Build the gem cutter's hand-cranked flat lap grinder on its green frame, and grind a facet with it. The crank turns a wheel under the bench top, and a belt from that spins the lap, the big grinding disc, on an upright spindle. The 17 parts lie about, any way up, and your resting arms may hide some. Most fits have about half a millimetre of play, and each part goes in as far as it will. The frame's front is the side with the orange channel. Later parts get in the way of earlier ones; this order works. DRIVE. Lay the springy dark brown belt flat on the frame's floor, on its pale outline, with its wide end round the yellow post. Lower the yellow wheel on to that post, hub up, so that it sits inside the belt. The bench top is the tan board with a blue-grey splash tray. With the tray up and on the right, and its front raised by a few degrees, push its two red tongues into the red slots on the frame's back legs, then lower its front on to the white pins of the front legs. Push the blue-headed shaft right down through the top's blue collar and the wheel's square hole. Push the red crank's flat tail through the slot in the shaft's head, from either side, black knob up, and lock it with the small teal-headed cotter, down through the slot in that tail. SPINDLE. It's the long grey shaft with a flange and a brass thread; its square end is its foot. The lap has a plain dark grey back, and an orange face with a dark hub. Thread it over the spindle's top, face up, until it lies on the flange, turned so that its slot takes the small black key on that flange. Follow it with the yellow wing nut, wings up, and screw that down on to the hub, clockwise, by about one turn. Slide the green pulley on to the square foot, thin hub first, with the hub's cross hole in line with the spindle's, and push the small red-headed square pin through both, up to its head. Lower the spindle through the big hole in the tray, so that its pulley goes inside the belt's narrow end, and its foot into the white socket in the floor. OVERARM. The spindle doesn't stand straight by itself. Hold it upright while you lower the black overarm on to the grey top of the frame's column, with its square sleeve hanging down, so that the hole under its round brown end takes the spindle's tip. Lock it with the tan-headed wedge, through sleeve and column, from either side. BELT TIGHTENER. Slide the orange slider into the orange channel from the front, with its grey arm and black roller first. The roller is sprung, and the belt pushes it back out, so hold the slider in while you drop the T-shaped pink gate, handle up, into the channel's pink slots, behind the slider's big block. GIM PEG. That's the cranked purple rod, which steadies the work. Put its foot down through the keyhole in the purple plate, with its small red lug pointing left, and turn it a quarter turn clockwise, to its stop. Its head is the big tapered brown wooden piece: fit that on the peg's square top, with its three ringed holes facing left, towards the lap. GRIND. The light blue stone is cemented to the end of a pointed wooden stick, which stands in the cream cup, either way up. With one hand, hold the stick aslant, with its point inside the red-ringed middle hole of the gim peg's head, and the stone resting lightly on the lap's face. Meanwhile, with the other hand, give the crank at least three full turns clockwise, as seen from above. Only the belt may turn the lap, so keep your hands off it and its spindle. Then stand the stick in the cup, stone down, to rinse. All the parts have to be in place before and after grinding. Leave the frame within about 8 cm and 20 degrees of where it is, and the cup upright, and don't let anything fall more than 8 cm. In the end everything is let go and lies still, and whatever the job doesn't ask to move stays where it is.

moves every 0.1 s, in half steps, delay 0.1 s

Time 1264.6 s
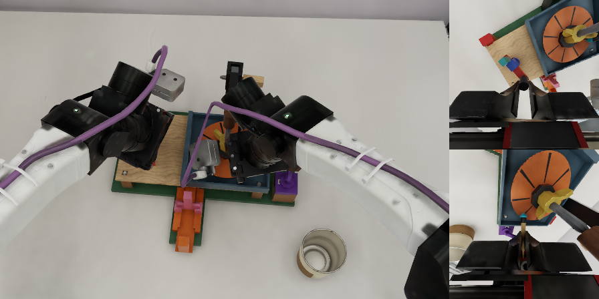C564 R528695347494596526476474593009 L474689342524585547589500454021

L490504493
L490502493
L492504494
L492504494
L492504494
R500502500 L462504503
L433504513
L433504513
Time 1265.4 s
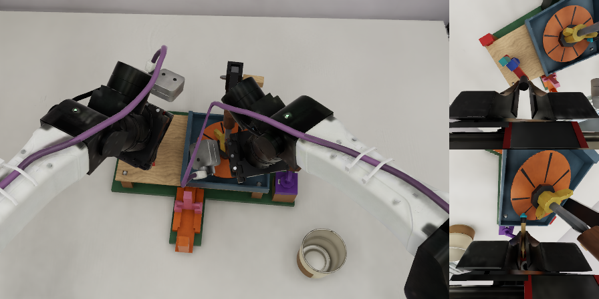C564 R528695347494596526476474593009 L473689342526585546588498453021

L430504537499504504490
L437504559503506507490
L459502579502508504490
L474500596502508504490
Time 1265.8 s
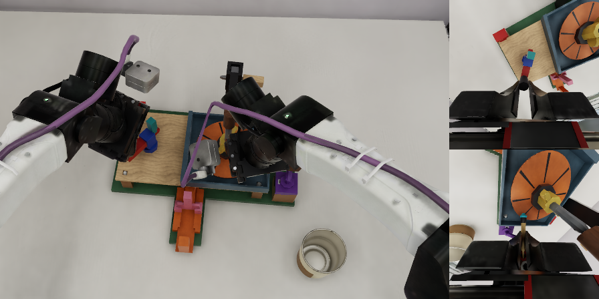C564 R528695347494596526476474593009 L464689346525586545589498455021

L506500595505510503490
L529500582506512502490
L542500564506512502490
L532498546504510501490
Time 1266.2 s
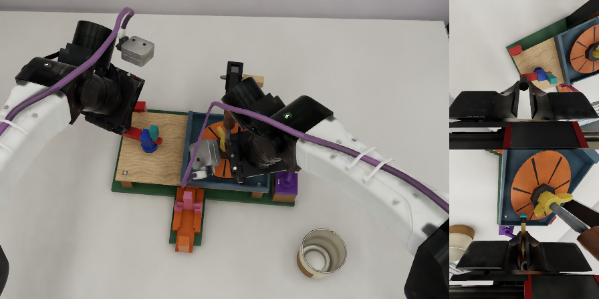C564 R528695347494596526476474593009 L463690359523587544590499456021

L535498533504510501490
L540498529506510499490
L546498528507508500490
L547498527508508498490
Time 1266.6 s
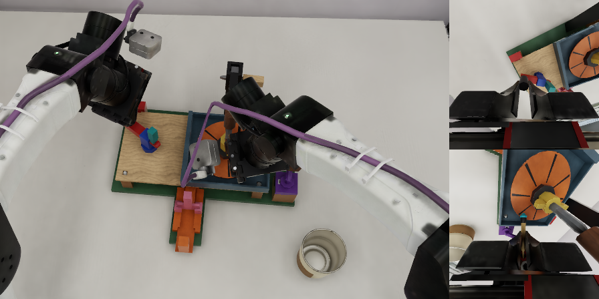C564 R528695347494596526476474593009 L464689361522587544589500455021

L545500523507508497490
L543500522505506496490
L546500521504506493490
L549500521504508493490
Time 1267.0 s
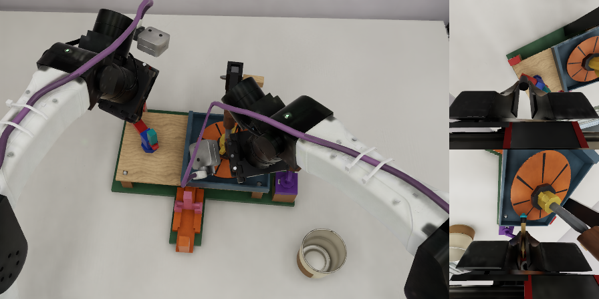C564 R528695347494596526476474593009 L467689363520587545589502455021

L544500517504508493490
L538500516504508493490
L534500513503508492490
L531500511503508492490
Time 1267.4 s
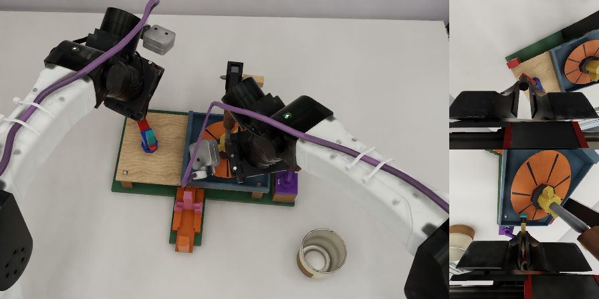C564 R528695347494596526476474593009 L468689364520587545589503455021

L531500511503508492490
L531500511502508494490
L531500511502508494490
L531500511502508494490
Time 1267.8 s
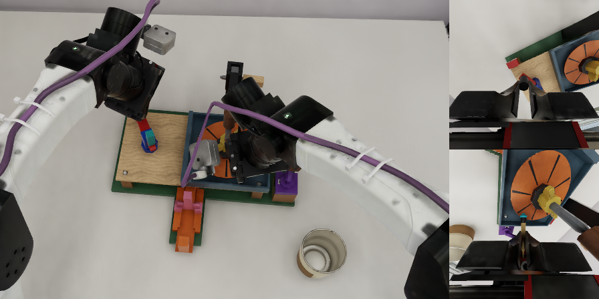C564 R528695347494596526476474593009 L469689364521587545589503455021

L528500509502506494490
L525500509502506494490
L525500509502506494490
L525500509502506494490
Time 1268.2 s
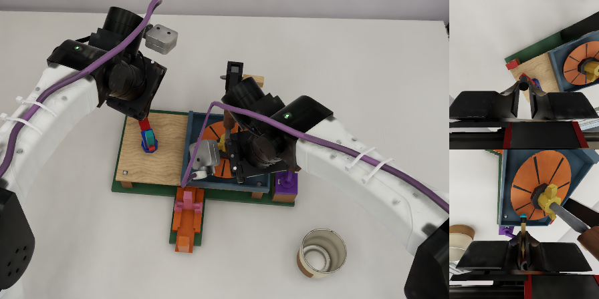C564 R528695347494596526476474593009 L469689364521587545589503454021

R500502500 L553500497502506494490
L581500487502506494490
L584500486502506494490
L593502461499508490490
L595504436497510486490
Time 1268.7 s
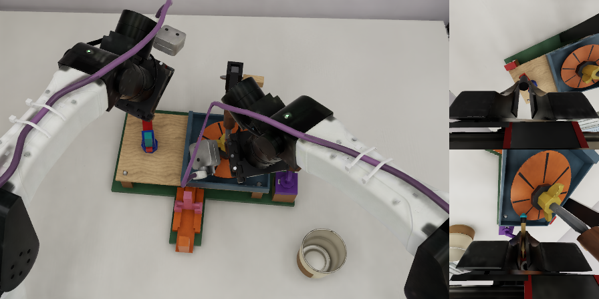C564 R528695347494596526476474593009 L473689364517586548589507456021

L577504436494508487490
L547504416492506490490
L518504404488504492490
L504502421490502493490
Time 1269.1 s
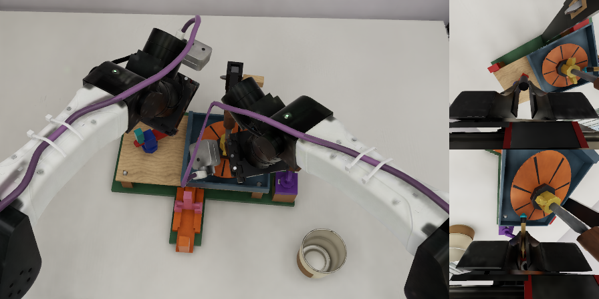C564 R528695347494596526476473593009 L483689357522584550588505452021

L477504420489500495490
L451504426489500498490
L455502438492498497490
L436502455491500499490
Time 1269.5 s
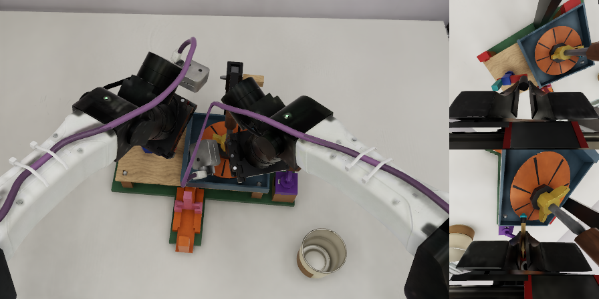C564 R528695347494596526476473593009 L481690345525584548587502451021

L423502475494500498490
L432502483
L420502504
L417502527
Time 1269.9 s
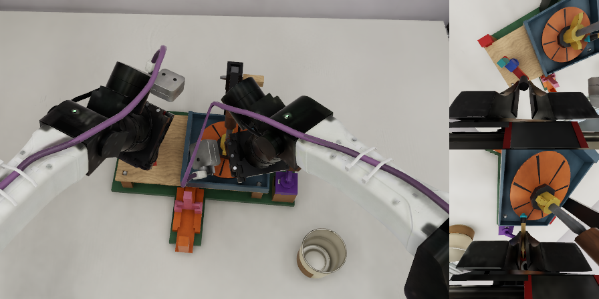C564 R528695347494596526476473593009 L473689342526585546588499453021

L439502527499506504490
L442502550501504506490
L455502571503506507490
L467500564501508506490
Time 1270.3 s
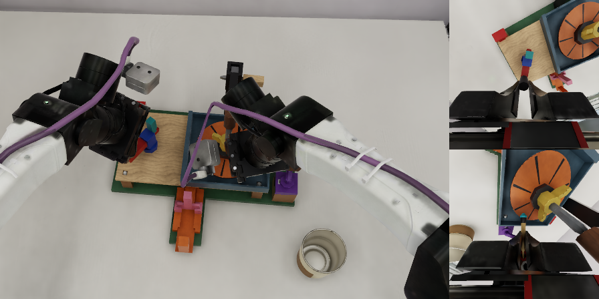C564 R528695347494596526476473593009 L464689345525586545589498455021

L487500573504508505490
L504500573505510503490
L513498574505510503490
L513500564509508501490
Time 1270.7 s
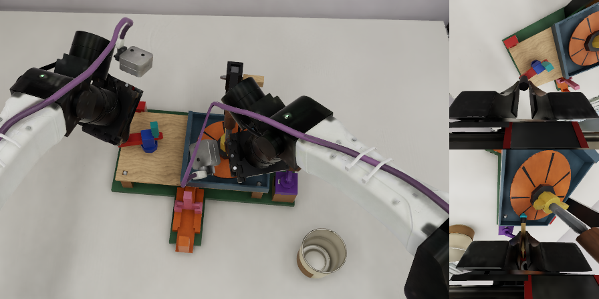C564 R528695347494596526476473593009 L461689354523587543590499455021

L523500552508510498490
L528500541508510498490
L534498542508510498490
L536498543510508499490
